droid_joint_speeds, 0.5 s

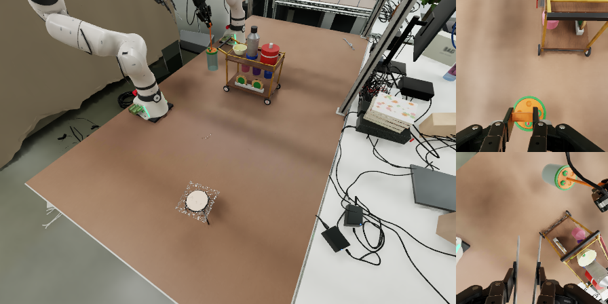R joints 39 -61 50 -129 13 91 -68, -42 -176 439, 52 1 -86, 52 79 32, 35. L joints -6 -63 -72 -127 -38 105 -61, 41 51 294, 42 3 -91, 5 -100 -1, 27. Camera 825 -1088 780, -30 52 -80, 87 49 -1

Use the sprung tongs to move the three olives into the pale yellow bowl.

[-0.51, 0.32, 0.83, 0.22, -0.26, 0.37, -0.22, 0.62, 0.00, 0.00, 0.00, 0.00, 0.00, 0.00, 0.00, 1.00]
